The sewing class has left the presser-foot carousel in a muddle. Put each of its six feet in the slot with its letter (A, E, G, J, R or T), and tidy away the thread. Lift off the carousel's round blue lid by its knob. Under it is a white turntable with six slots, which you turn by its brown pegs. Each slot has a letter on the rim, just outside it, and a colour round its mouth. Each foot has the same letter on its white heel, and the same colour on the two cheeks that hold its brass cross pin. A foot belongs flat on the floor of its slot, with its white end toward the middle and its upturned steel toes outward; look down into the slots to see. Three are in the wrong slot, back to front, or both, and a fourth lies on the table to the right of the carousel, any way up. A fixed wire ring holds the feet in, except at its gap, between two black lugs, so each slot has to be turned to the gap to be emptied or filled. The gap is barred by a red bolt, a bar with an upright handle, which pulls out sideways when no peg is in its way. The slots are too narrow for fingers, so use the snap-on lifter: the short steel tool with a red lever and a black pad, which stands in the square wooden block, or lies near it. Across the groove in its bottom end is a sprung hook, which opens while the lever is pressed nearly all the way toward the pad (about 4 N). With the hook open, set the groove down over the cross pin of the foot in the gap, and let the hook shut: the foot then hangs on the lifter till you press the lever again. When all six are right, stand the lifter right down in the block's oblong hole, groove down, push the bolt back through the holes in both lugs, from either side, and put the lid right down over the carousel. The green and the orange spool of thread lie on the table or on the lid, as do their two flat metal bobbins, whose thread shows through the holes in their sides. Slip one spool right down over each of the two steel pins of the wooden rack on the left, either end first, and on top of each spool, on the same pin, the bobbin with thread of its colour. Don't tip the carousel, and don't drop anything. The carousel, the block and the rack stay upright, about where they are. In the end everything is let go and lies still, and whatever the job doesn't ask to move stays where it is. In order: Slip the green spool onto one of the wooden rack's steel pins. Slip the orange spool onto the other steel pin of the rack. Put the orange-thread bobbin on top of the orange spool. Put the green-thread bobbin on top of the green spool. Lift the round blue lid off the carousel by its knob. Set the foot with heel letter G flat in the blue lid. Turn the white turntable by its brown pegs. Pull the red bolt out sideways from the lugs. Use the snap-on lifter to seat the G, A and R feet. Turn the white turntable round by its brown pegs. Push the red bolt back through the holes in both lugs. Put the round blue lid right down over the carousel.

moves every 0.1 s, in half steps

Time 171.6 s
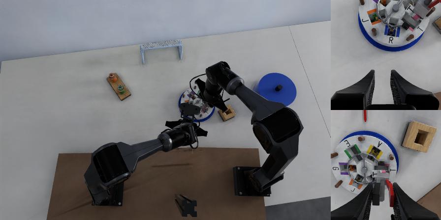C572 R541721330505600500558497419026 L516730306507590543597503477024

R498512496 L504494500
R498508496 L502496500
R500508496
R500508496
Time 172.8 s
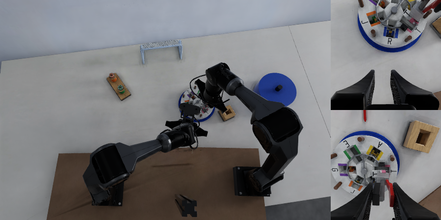C572 R541723330505600501558498418026 L517730307509589544597503476024

hold
R500506498
R500512498500500498500
R498516498
R498512498
R498506500
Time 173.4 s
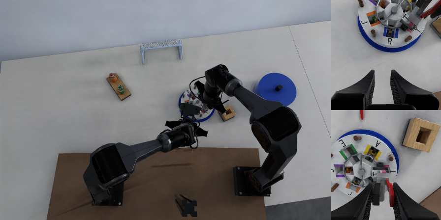C572 R541725329505600500557497418026 L517730307509589544597503476024

hold
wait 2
R500504500
R500506502
R502512502
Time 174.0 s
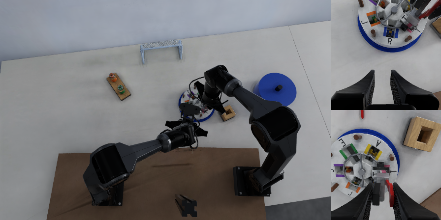C572 R541726329505600500557497418026 L517730307509589544597503476024

R502516502
R502518502500498498500
R502518504
R502512502
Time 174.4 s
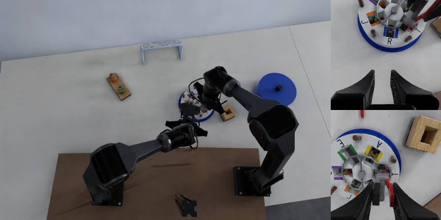C572 R541728329505600500557497418026 L517730307509589544597503476024

R502512502
R502514502
R502516502
R502518502
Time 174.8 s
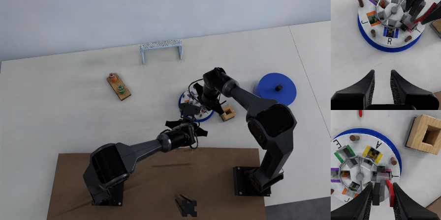C572 R541731329506600500557497418026 L517730307509589544597503476024

R502512502
R502506502
hold
hold
hold
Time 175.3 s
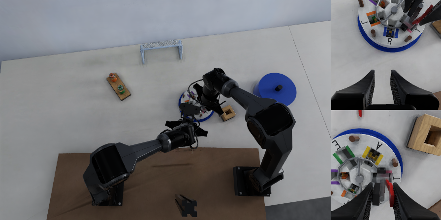C572 R541732330506600500558497418026 L517730307509589544597503476024

R502500500502498498488
R500500500502498498488
R500500500500500500491
R500500498500500500493
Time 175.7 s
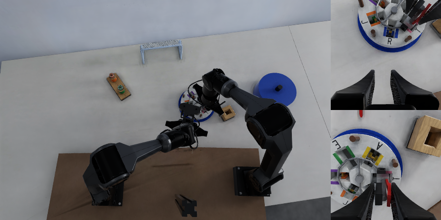C572 R541732330506600501559497419021 L517730307509589544597503476024

R502500500500500500493
R500500500500500500493
R500486498 L497500510502510502500
R500474500 L492500517502520502500
R500448500 L487500533502534502500
R500422502 L482500543500540500500
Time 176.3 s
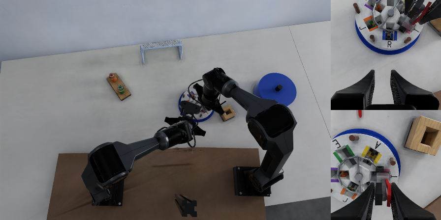C572 R541729329507600500559496419021 L515730310513589544593504464024

R500430504 L482500545500544500500
R500450502500500504490 L484500545500548500500
R500472500 L484498545500548500500
R500482502 L486498545500548500500
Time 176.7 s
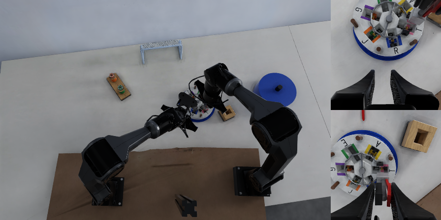C572 R541723329507600500559496419021 L511730318523590538581504441024

R497484506 L486498547500548498500
R495484506 L490496549502548498500
R498488504 L490500549502548498500
R498492502 L488504549500548500500
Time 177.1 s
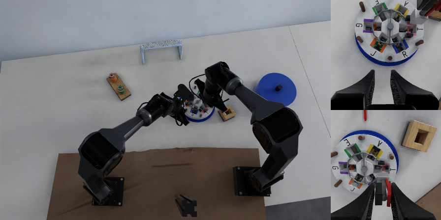C572 R541721329506600500559497419021 L508729328534589531562504422024

L486506545498550502500
L484506541496548502500
L490506527496534500500
L492506521496528500500
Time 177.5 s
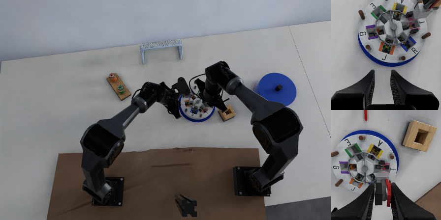C572 R541721329505600500559497419021 L505729336540589523542504409024

L492506519496526500500
L494506520496526500500
L494506518496522500500
L495506516496518500500
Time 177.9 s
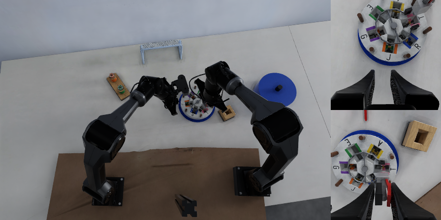C572 R541721329505600500559497419021 L504729340542589517529504405024

L495504514496518500500
L495504514496516500500
L497504510496514500500
L497506508496512498500
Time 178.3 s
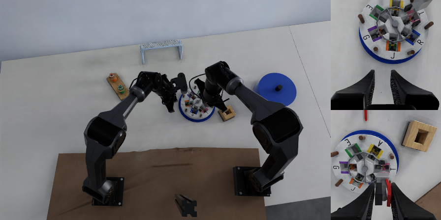C572 R541721329505600500559497419021 L504729343543589514521505402024

L500506504496508498500
L502506502494504497500
L502504500
L502504498
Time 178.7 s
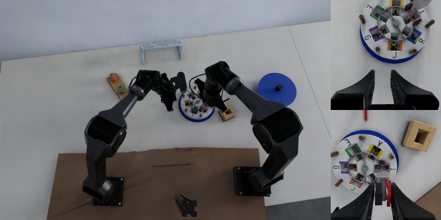C572 R541721329505600500559497419021 L503729344544589513519505402024

L502504498
L502504498
L502504498
hold
